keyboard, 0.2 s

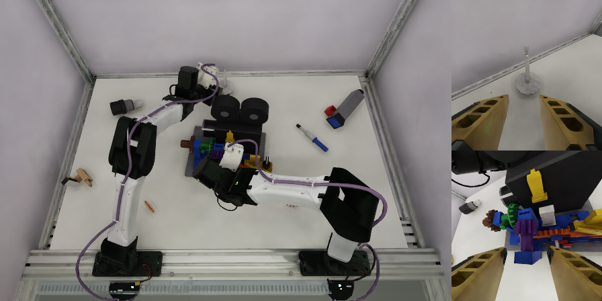R -34 845 429, -15 65 74, 92 37 -13, 58. L -64 860 763, 45 49 74, 84 4 -54, 44. Camera 966, -2 87 49, 100 2 0

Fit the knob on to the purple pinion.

L> d5 f1 w2 x1
